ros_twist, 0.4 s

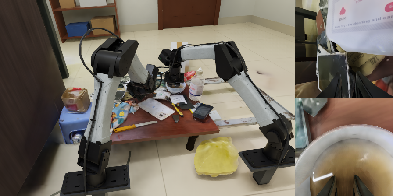R 513 -82 41, 43 -14 -89, -31 -95 0, 21. L 464 170 62, 76 43 -49, -21 -56 -80, 19. Camera -381 203 548, 84 -12 -53, -15 -99 0

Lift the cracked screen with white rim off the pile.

right_twist: {linear: {x: -0.006, y: 0.002, z: 0.046}, angular: {x: -0.01, y: 0.01, z: -0.01}}
right_gripper: {position: 0.022}
left_twist: {linear: {x: 0.001, y: -0.001, z: 0.002}, angular: {x: -0.02, y: -0.02, z: 0.00}}
left_gripper: {position: 0.018}
